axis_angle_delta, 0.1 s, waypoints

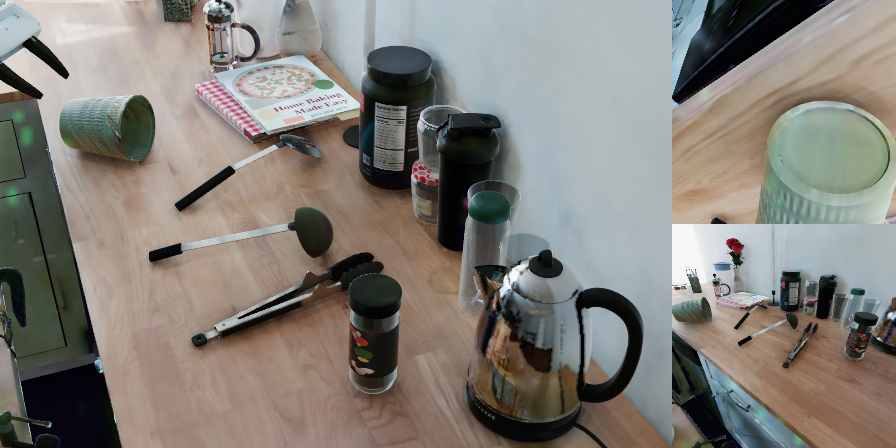R 285 453 133, 60 -55 -59, 67 75 -2, 86. Camera 154 -1156 893, 33 74 -58, 91 -41 0

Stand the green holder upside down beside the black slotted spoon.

position: 0.1 0.6 0.0; rotation: -0.42 -0.84 -0.34 3.5; gripper: 8.6
